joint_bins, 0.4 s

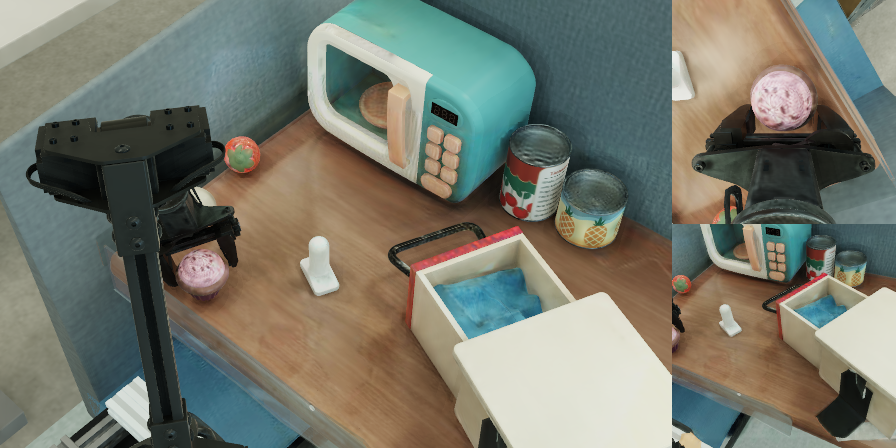R joints 55 18 25 -15 48 8, 200 230 21, 16 -15 -97, -83 52 -22, 51. Camera -160 -306 763, 48 47 -74, 70 -72 0

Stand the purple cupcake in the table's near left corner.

132 115 119 132 150 125 255
